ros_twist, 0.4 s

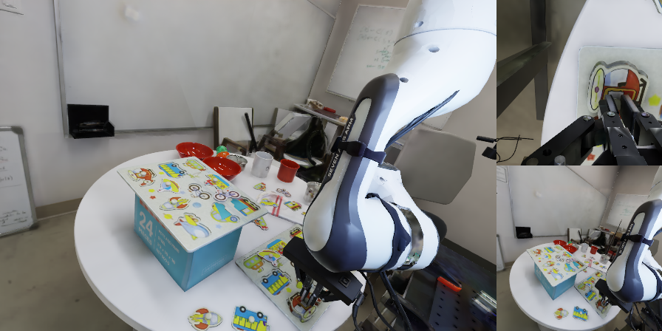R 328 70 34, -2 -1 -100, 100 3 -2, 11. Camera 254 499 485, 56 -72 -42, -69 -68 24

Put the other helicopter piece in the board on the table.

twist: {linear: {x: 0.000, y: 0.000, z: -0.008}, angular: {x: 0.00, y: 0.00, z: 0.00}}
gripper: {position: 0.000}
